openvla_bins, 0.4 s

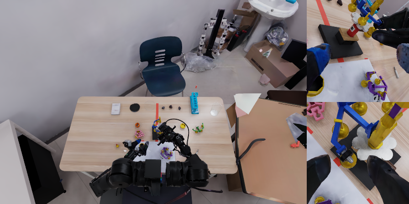R 46 206 1203, -47 -6 88, 68 -66 32, 39. L -62 255 1156, 60 -62 51, 65 0 -76, 79. Camera 1249, -2 -53 -85

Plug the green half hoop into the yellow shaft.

154 128 117 132 141 150 93 128 128 128 128 128 128 224
